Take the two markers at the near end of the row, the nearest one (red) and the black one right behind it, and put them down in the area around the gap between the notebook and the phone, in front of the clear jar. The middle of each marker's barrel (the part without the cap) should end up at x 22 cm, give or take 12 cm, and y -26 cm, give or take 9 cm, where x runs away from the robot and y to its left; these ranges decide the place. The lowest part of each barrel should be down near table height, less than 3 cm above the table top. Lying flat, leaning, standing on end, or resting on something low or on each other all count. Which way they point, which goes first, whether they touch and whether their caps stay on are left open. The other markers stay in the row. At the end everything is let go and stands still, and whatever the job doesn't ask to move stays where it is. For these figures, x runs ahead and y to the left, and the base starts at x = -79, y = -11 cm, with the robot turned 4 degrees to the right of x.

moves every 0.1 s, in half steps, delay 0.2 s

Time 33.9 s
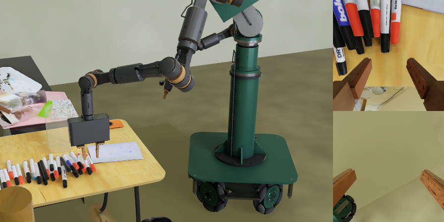C523 R498741879468595506511498599072e594646875 L432707627500600499593500538039e506617612 E500548

L498520504
L500504502
hold
hold
L498512502
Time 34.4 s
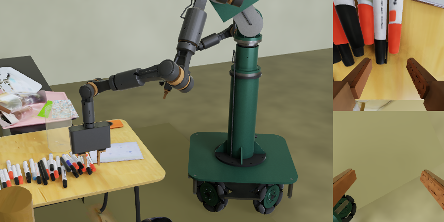C523 R498741879468595506511498599072e594646875 L433714629501600499593500538039e505620616 E500548

L496524502502502502500
L496524504
L498524504
L498518504
L500512504
L500506502500500500495
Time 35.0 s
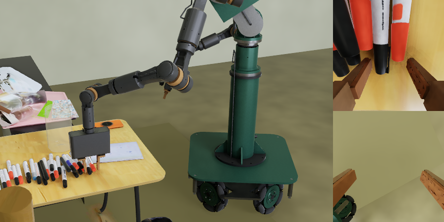C523 R498741879468595506511498599072e594646875 L432719629500600499593500537039e505622618 E500548

L500500502500500500495
L500500500500500500493
L500500500500500500493
L498498502500500500493
L500500500500500500495
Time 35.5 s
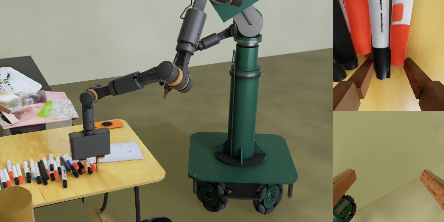C523 R498741879468595506511498599072e594646875 L432720629500600499593500537032e505622619 E500548

L500500500500500500495
L500500500500500500506
hold
hold
hold
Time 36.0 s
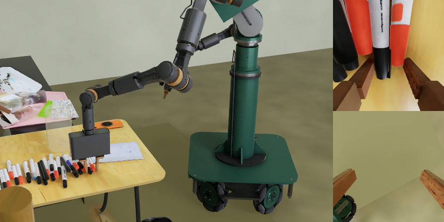C523 R498741879468595506511498599072e594646875 L432720629500600500593500537031e505622618 E500548

L502492496
L503482492500498498500
L503464490
L501448490
L501452490
L501460492
